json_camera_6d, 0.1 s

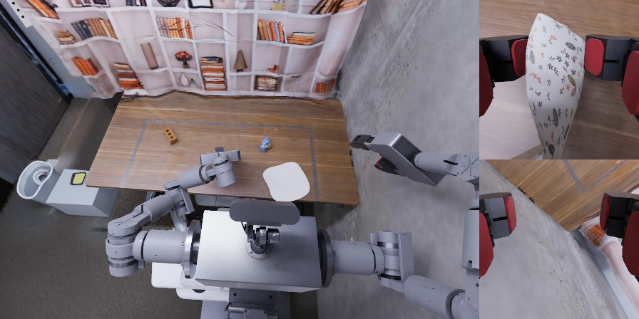R 487 -25 939, 4 -9 99, -76 -65 -3, 106. L -105 -21 1341, -7 -5 100, 99 -8 7, 46. Camera 1224, 1 -51 -86
{"right": {"position": [0.487, -0.025, 0.939], "rotation": [-0.648, 0.755, 0.096, -0.760, -0.649, -0.033], "gripper": 0.106}, "left": {"position": [-0.105, -0.021, 1.341], "rotation": [-0.075, -0.996, -0.051, 0.995, -0.078, 0.068], "gripper": 0.046}}

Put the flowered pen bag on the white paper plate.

{"right": {"position": [0.485, -0.024, 0.941], "rotation": [-0.648, 0.756, 0.095, -0.761, -0.648, -0.035], "gripper": 0.106}, "left": {"position": [-0.051, -0.010, 1.332], "rotation": [0.077, -0.995, -0.062, 0.997, 0.079, -0.025], "gripper": 0.035}}
